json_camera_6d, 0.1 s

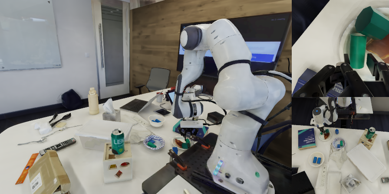R 299 298 1003, 8 95 29, -98 3 18, 35. Camera 650, 4 -94 -34
{"arm": {"position": [0.299, 0.298, 1.003], "rotation": [-0.160, 0.303, -0.939, -0.984, 0.030, 0.178], "gripper": 0.035}}

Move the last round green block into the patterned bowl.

{"arm": {"position": [0.298, 0.313, 1.014], "rotation": [-0.178, 0.325, -0.929, -0.981, 0.012, 0.192], "gripper": 0.035}}
